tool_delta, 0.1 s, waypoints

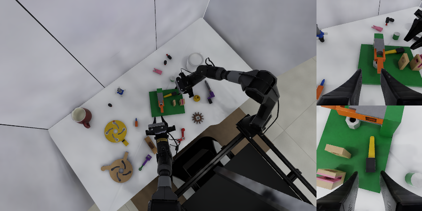R 116 958 279, -47 86 -19, -38 0 93, 32. L 2 895 109, -12 52 85, 98 -5 17, 28. Camera 1022, 0 98 20, 100 0 0

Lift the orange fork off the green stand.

R500500500500500500501 L487512519500502503499
